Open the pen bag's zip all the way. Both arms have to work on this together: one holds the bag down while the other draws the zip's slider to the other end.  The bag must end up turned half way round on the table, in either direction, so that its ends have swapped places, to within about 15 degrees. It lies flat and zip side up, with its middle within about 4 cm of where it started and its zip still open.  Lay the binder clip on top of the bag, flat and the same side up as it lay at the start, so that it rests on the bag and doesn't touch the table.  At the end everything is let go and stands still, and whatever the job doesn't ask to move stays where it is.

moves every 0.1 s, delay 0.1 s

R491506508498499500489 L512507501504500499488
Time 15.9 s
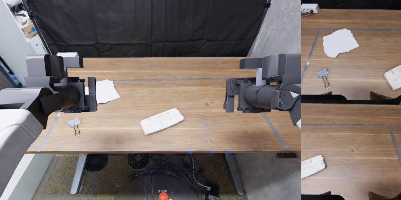C546 R574607337499565576600497504073 L446608341498564577600500503073

R483512516496498500489 L525514503508499499488
R476518523494498500476 L534527499509499498477
R474525524492498501483 L535539495506497497483
R474527524492499501490 L532542494505495497490
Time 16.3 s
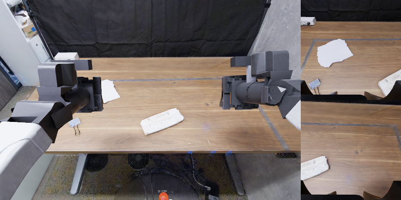C546 R569609342496567574600497508043 L455608345502551586600498499042

R482519518495500501509 L521534494502494498508
R481519518495500500478 L519533494503494498477
R479519520494500500478 L521532497506493498479
R474524525493499500492 L528538495507494498494
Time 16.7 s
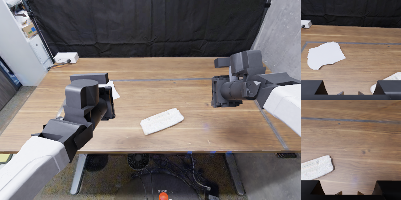C546 R562615348493571571599498511021 L466614347502541591600495500021

R481523518494500500508 L518537493503494500507
R481524516494500500483 L515540495502494501482
R480523518494500500483 L518543497504494501483
R475525523493499501500 L525549496504495501500
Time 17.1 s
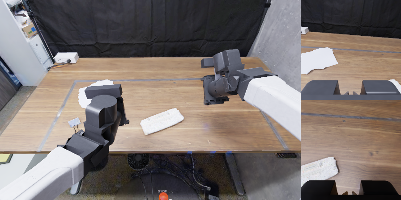C546 R556620355492574567599498514004 L476618349502528596600490500004

R480525516493500500506 L515548493500495502506
R480527515493500500500 L513547494500494503500
R478527516493499500500 L517543496504494502500
R475531519492499500500 L524548495505495502500
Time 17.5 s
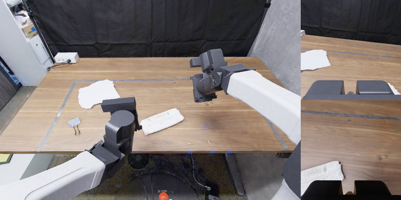C546 R549625362490577563599499516000 L486625350501517599599487501000

R481529512492499500500 L512549492500496505500
R481531511491499500500 L510549492500495506500
R480529512491499500500 L512541494504495504500
R477529515492498500500 L516544493503496506500
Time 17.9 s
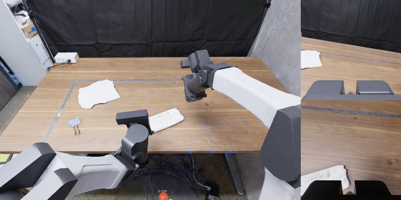C546 R543631368489580559598500518000 L495632352500505600598482501000

R481529509492498500500 L508543492500496508500
R488530502492499500500 L499537494497496509500
R494530498492500499500 L495531495495497509500
R496529496492501499500 L496528496494498508500
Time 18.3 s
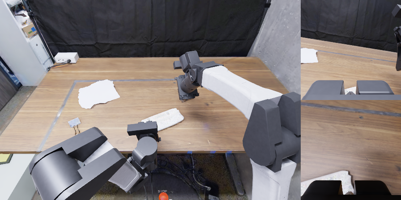C546 R539636372489582556598500520000 L500641351498501600599484502000

R496528495492501499500 L498524496495499506500
R496524495493500500500 L499519496496499505500
R496522495494500500500 L499517497496500505500
R496522495494500500500 L500516497497500504500
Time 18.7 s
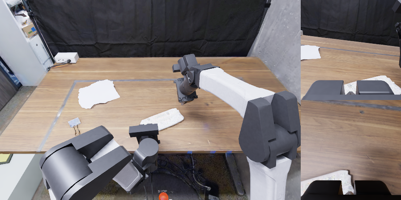C546 R539640372490584553598499519000 L499646351496505600599488504000

R496524495493500499500 L500518497496500505500
R496527495493500499500 L500519497496500505500
R496526495493500499500 L500517497497500504500
R496521495494500500500 L500515497497500504500
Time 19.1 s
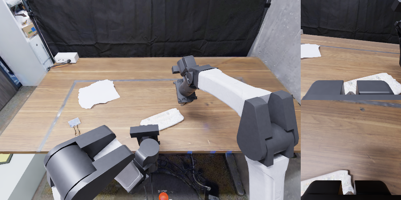C546 R539642372490585552598499519000 L499648351496506600599490504000

R496518495495500500500 L500512496497500503500
R496515495495500500500 L500509497498500503500
R496515495495500500500 L500509497498500503500
R496515495495500500500 L500509497498500503500
R496516495495500500500 L500509497498500503500
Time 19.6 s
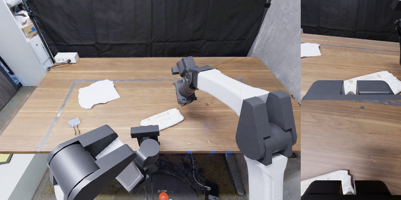C546 R539643372491586551598499519000 L499650351496507600599491505000

R497515495496500500500 L500508497498500502500
R497509496 L499506498
R498504497 L499504499
R500502497 L499503499
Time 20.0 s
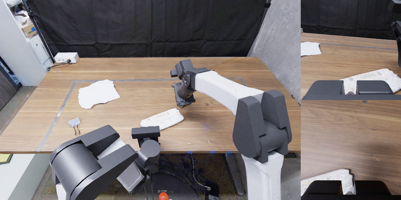C546 R538647371491587548598500519000 L499651350496509600600492505000

R501502498 L500502499
R501502498
R501502498
R501502498
R501502498
R501502498
R501502498
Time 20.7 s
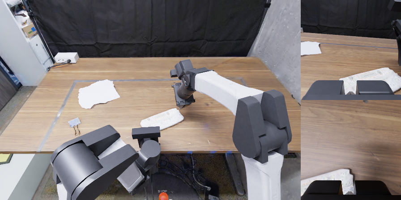C546 R537647371491587548598500519000 L499652350496509600600493505000

hold
hold
R500498501
R500498501
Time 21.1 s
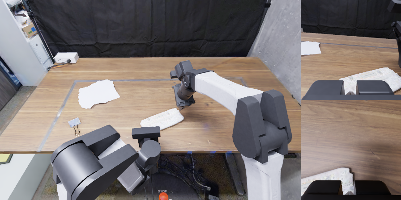C546 R538648370491588547598500519000 L499652350496509599600493505000

R498500503 L503503500
R496501505 L507507501499500501500
R496507505499500500500 L506512507
R496514505498500499500 L504513514499500501500
R497516505497500499500 L501514515498500502500
R497514506 L502513513
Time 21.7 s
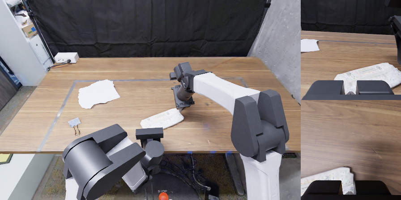C546 R537650370491589546598500519000 L501656351496511599600496504000

R497505508 L499508511
R497502508501500500500 L498509508499500501500
R497503508 L498508506499500501500
R497504508500500500500 L498509506
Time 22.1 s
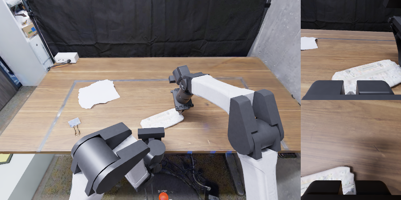C546 R537654369492590542598499519000 L501660353496513599600497505000

R497506508 L497511505498500502500
R497506508 L496514503497500503500
R497504508500500500500 L495516502496500504500
R497507508 L495518502496501504500
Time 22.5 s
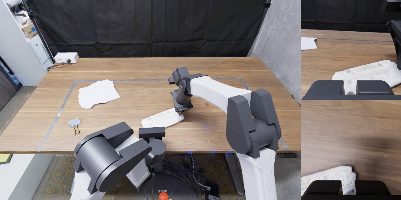C546 R537656370493591542598499519000 L502660354495512599600496505000

R497509507 L494520501496501504500
R498508505 L494519501496501504500
R498505505 L494517501496501504500
R498504505 L494515501496501504500
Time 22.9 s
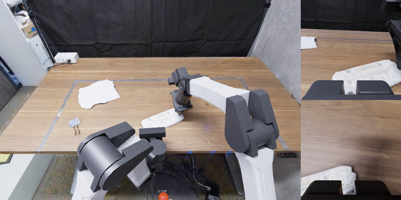C546 R537657370493591541598499519000 L502661354495512599600497506000

R498504505 L494515500496501504500
R498504505 L494515500496501504500
R498504505 L494515501496501504500
R498503505 L494515500496501503500
R498503503 L494515499496501504500
R499503501 L494514498496501504500
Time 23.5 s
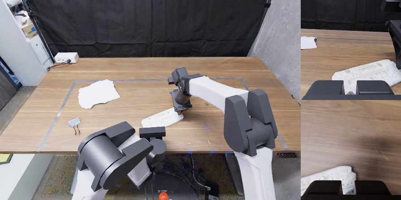C546 R537657371493591542598499519000 L502661355495512599600497506000

R499503500 L494514498496501504500
R500503500 L494514498496501504500
R500503500 L495514497496501504500
R500502499 L495514497496501504500
R500502499 L494514497496501504500
R500502499 L494514497496501504500
R500502499 L494514497496501504500
R500502499 L494514497496501504500
R500502499 L494514497496501504500
R500502499 L494514497496501504500
R500496499 L494514497496501504500
R500489499501500500500 L494514497496501504500
R501483503503500501500 L494514497496501504500
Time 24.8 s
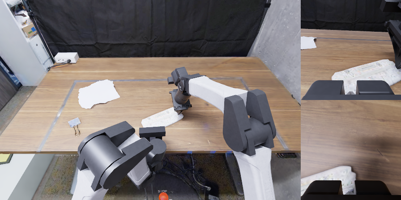C546 R537658372493591542598499519000 L502661355495512599600497505000

R501477507505500501500 L494514497496501504500
R501479510504500501500 L494514497496501504500
R502480513503500501500 L495514497496501504500
R502486512 L494514497496501504500
R503491509502500500500 L494514497496501504500
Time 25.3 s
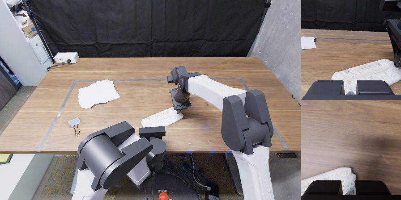C546 R536657373492591541598499519000 L502661355495512599600497505000

R504492506 L494514496496501504500
R504495506 L495514496496501503500
R505498504500500500500 L495514496496501504500
R505499504 L495514496496501504500
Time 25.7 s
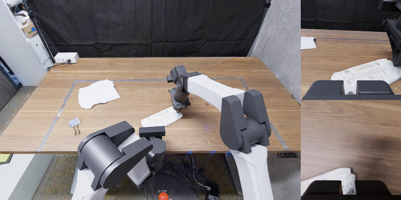C546 R536657374492591542598499519000 L502661355495512599600497505000

R505502503 L495513496496501503500
R506504501499500499500 L495513496496500503500
R506504501 L495513496497500503500
R507504501 L495513496497500503500
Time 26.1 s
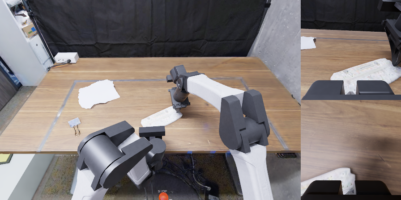C546 R535657375492590542598500520000 L502661355496512599600497505000

R507504500 L494514495496500504500
R507504500 L494514495496500504500
R507504500 L495513495496500504500
R507504500 L495513495496500503500
R507504500 L495513495497500503500
R505504499 L495513495497500503500
R505504499 L494513495496500504500
R505504499 L494514495496500504500
R504504499 L494513495496500503500
R504504499 L495512495497500503500
R504503499 L495513495497500503500
R504504498 L494513495496500504500
R504504498 L494514495496500504500
R504504498 L494513495496500503500
R504504498 L494513495496500503500
R504496498500500499500 L494513495497500503500
R504490498501500500500 L494513495497500503500
R503478499504500500500 L494514495496500504500
R503466499506500501500 L494514495496500504500
R503454499508500502500 L494513495496500504500
R503443499510500503500 L494513495496500503500
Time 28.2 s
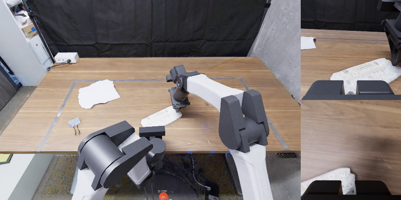C546 R535657375492590542598500520000 L502661356495512599600496505000

R503437501505497501500 L495513495496500503500
R503433505501493500500 L495512495496500503500
R500444515504494501500 L494512495497500504500
R499469519507496502500 L494512495497501503500
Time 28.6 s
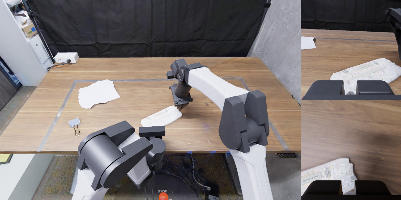C546 R536647373493593537597498523000 L502661356495512599600496505000

R501492506502498501500 L494513495496500504500
R501496501 L494514495496500504500
R501490502501499501500 L494513495496500503500
R501484503503499502500 L494513495496500503500
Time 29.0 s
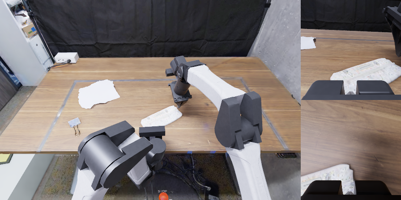C546 R536649375492593536597498525000 L502661356495512599600496505000

R500484504503499502500 L494513495496500503500
R500484505504500502500 L494513495496500503500
R500485506504500502500 L494513495496500504500
R500482506504500502500 L494512495497501503500
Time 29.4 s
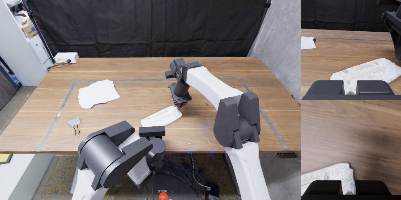C546 R536652375493594533597498526000 L502661356495512599600496505000

R500480506505500502500 L494513495496501503500
R500477507506500502500 L494514495496500504500
R500475507506500502500 L494513495496500504500
R500475507506500502500 L494513495496500504500
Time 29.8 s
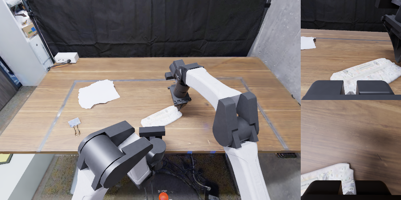C546 R536653374493594532597498526000 L502661356495512599600496505000

R500475507506500502500 L494513495496500503500
R500476506506500502500 L495513495496500503500
R500478505505500502500 L494512495497500503500
R499479503504500502500 L495512495497501503500
R498480503504500502500 L494513495496500504500
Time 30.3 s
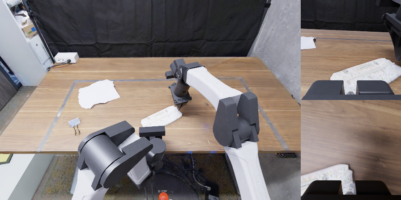C546 R537652375493594533597498526000 L502661356495512599600496505000

R498483502504500502500 L494514495496500504500
R499489501 L494513495496500503500
R500498500 L494513495496500503500
R500506499 L494513495496500503500
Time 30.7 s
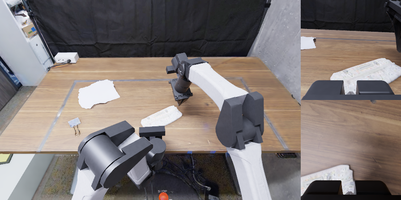C546 R536645376491592538597499526000 L502661356495512599600496505000

R500509498 L494512495497501503500
R501509498 L494512495497501503500
R501509497 L494514495496500504500
R501509497497500499500 L494514495496500504500
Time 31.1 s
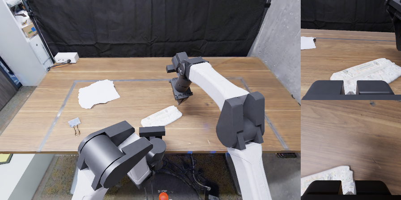C546 R536645377490591539597499526000 L502661356495512599600496505000

R501509497497500499500 L494514495496501504500
R501508497 L494513495496500503500
R501508497 L494514495496500504500
R501508497 L494513495496500503500
R499511501 L494513495496500503500
R496513506499500499500 L495512495496501503500
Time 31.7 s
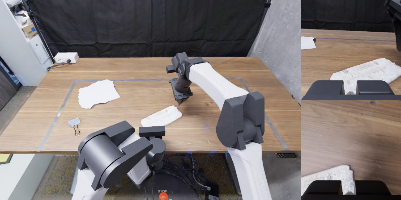C546 R536645376490592538597499526000 L502661356495512599600496505000

R496517507499500499500 L494513495496500503500
R496515507500500500500 L494512495497500503500
R496510508501500500500 L494513495496501503500
R496509508501500500500 L494513495496500504500
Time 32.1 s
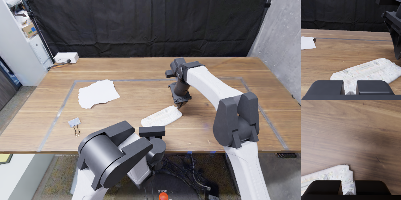C546 R536651376492594534597499526000 L502661356495512599600496505000

R496511507 L494513495496500504500
R496511508500500500500 L494512495497500503500
R496505508 L494513495496500503500
R496505507 L494513495496500504500
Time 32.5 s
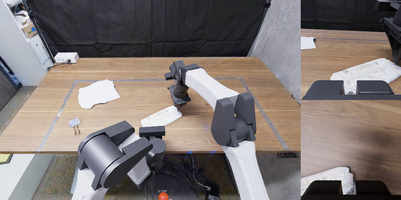C546 R536655376492594532597499526000 L502661356495512599600496505000

R496504506 L494513495496500503500
R496504506501500500500 L494513495496501503500
R497506505 L494512495496500503500
R497508505 L495513495496501504500
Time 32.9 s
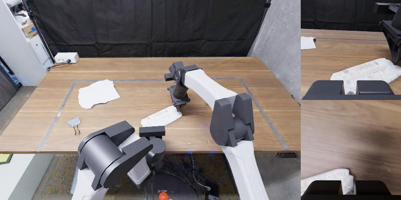C546 R536657377493595532596499526000 L502661356495512599600496505000

R497507505 L494513495496500503500
R497507505 L494512495497500503500
R497507505 L494513495496500503500
R497507505 L494513495496500504500
R497507505 L494513495496500504500
R497507505 L494513495496500503500
R497507505 L494513495496500503500
R498506503 L494513495496500503500
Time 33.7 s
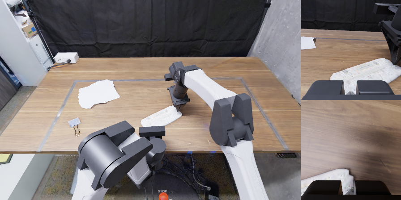C546 R536657377492594532596499526000 L502661356496512599600496505000

R499506502 L494513495496501504500
R500506500 L494513495496500504500
R500506500 L494513494496500503500
R501506499 L494513494497500503500
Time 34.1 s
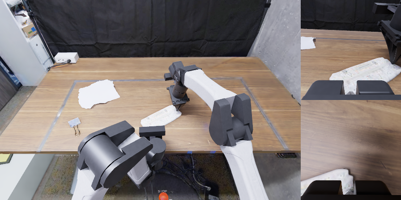C546 R535657378491594533596500526000 L502661356496512599600496505000

R501506499 L494513494497500503500
R501506499 L493514494496500504500
R501506499 L493514494496500504500
R501506499 L493514494496500504500
R502506498 L493514494496500504500
R502506498 L493514494496500504500
R502506498 L493514494496500504500
R502499498 L493514494496500504500
R501492498500501499500 L493514494496500504500
R501481498503500500500 L493514494496500504500
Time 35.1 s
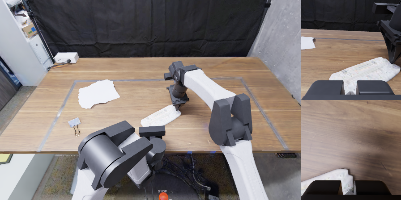C546 R535657378491594533596500527000 L503661356496512599600496505000

R502469498505501501500 L493514494496500504500
R499462503506501501500 L493514494496500504500
R496454508508501502500 L493514494496500504500
R496457511509501502500 L493514494496500504500
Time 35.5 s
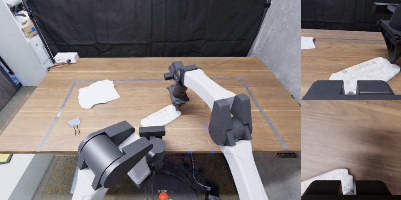C546 R535656378491594533596500526000 L503661356496512599600496505000

R496470512508501502500 L493514494496500504500
R499486503502501500500 L493514494496500504500
R499491501 L493514494496500504500
R500493498 L493513494496500504500
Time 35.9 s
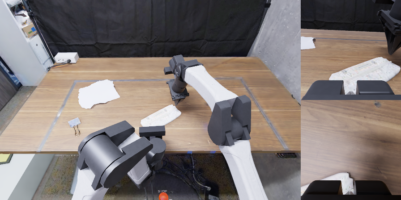C546 R534652382490592538596500526000 L503661356496512599600496505000

R500492498501501499500 L493513494496500504500
R501493496499501499500 L493513494496500504500
R501492494 L493513494496500503500
R500490496 L493513494496500503500
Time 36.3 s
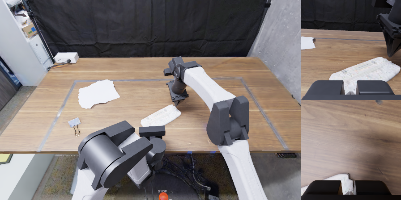C546 R534653382490592537597500526000 L503661356496512599600496505000

R500485498 L494513494496500504500
R500482499 L493513494496500504500
R499482498 L493512494496500504500
R499482499 L493513494496500504500
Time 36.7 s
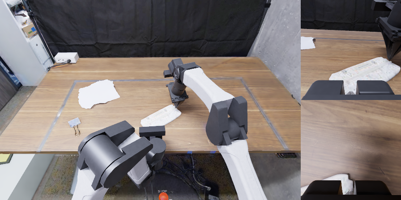C546 R534655381491593535597500526000 L503661356496512599600496505000

R499482500 L493513494496500503500
R499482501503500501500 L493513494496500503500
R498483502504500501500 L493513494496500503500
R498485501503499501500 L493513494496500504500
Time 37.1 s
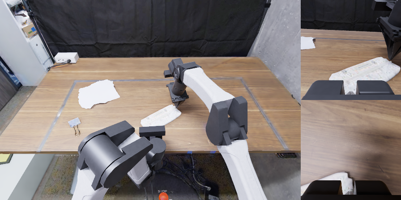C546 R535655381492594534597499525000 L503661356496512599600496505000

R498485501503499501500 L493513494496500504500
R498488501 L493513494496500504500
R499493500 L493513494496500503500
L494513494496500503500
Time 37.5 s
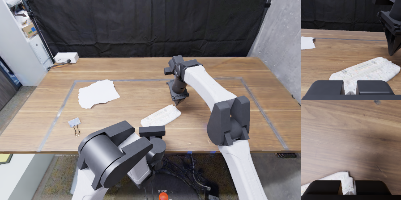C546 R534651381491593537597499525000 L503661356496512599600496505000

R500503499 L493513494496500504500
R500505499 L493513494496500504500
R500505499 L493513494496500504500
R500505499 L493513494496500503500
R500505499 L493513494496500503500
R500504499 L493513494496500504500
R500504499 L493513494496500504500
R501504499 L493513494496500504500
R501504499 L493513494496500503500
R500510498498500499500 L493513494496500503500
R500515497497500499500 L493513494496500504500
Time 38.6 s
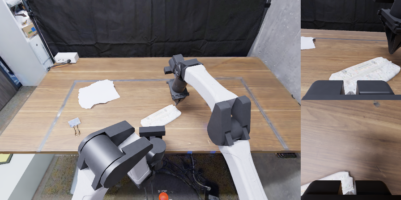C546 R534650381491592538597499526001 L503661356496512599600496505000

R500513498 L493513494496500504500
R500516497497500499500 L493513494496500504500
R500517498496501499500 L493513494496500503500
R500517497496501499500 L493513494496500503500
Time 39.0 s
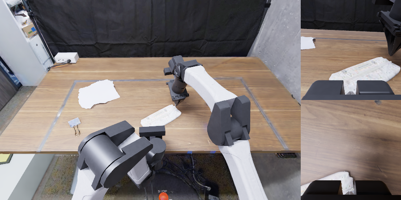C546 R534652381491592537597499526001 L503661356496512599600496505000

R500518497496500499500 L493513494496500504500
R500521498496500499500 L493513494496500504500
R500523498496500499500 L493513494496500504500
R500525497495501498500 L493513494496500503500
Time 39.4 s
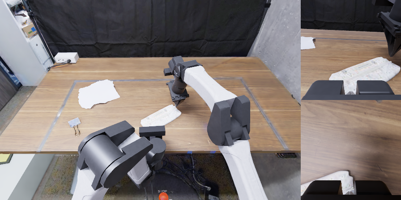C546 R534652381491593536597499526001 L503661356496512599600496505000

R501528496494501498500 L494513494496500503500
R501527496494500498500 L493513494496500504500
R501522497495500499500 L493512494496500504500
R501517497496500499500 L493513494496500504500
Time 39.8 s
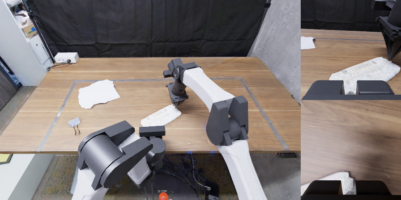C546 R534655380492593534597499526001 L503661356496512599600496505000

R500514498497501499500 L493512494497500503500
R501514498497501499500 L493513494496500503500
R501514498497501499500 L493514494496500504500
R500513498497500499500 L493513494496500504500
R500510499 L493513494496500504500
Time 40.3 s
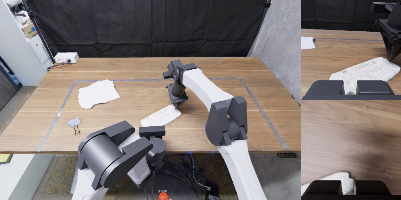C546 R534656380492594533597499526001 L503661356496512599600496505000

R500509499 L493513494496500504500
R500509499 L493513494496500503500
R500509499 L493513494496500503500
R500508499 L493513494496500504500
